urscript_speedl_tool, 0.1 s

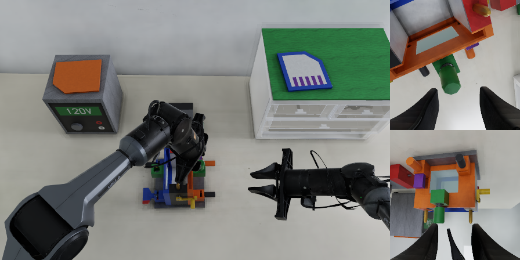R 146 704 268, -80 56 20, -23 1 -97, 30. L 9 693 331, 25 96 14, 28 -21 94, 38. Camera 865, 0 86 51, 100 0 0

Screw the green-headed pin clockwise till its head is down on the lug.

speedl(in_tool([0.000, 0.000, 0.000, 0.00, 0.00, 0.00]), a=5) # right
rq_move(180) # right
speedl(in_tool([-0.007, 0.001, 0.013, 0.01, 0.15, 0.09]), a=5) # left
rq_move(156) # left
